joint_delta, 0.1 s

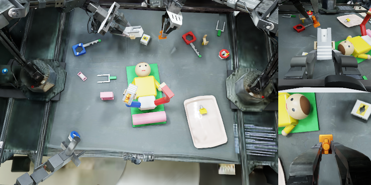R joints -41 17 0 33 73 -50, 193 -63 143, -37 36 -85, 92 7 -37, 12. L joints 52 6 31 -73 56 -70, 196 87 145, -28 -80 -52, -96 26 11, 31. Camera -292 25 909, 28 0 -96, 5 -100 1

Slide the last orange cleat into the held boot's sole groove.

R504506430493566629488 L490547430541580393469
